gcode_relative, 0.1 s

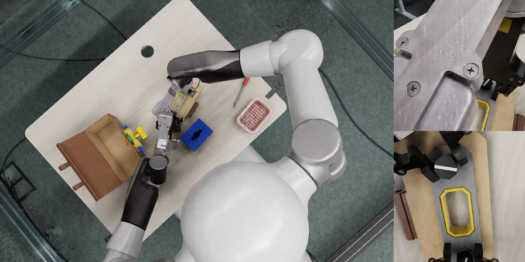R 386 -151 34, -1 1 -100, 99 14 -1, 27. L 351 -48 35, 48 -60 -64, -77 -63 1, 21. Camera 182 -22 1421, 5 -4 -100, -67 -74 0

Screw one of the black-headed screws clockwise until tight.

T1 G91 G1 X0.0 Y0.0 Z0.0 A0.0 B0.0 C11.4 S27.0
T2 G91 G1 X0.0 Y0.0 Z0.0 A0.0 B0.0 C0.0 S20.8
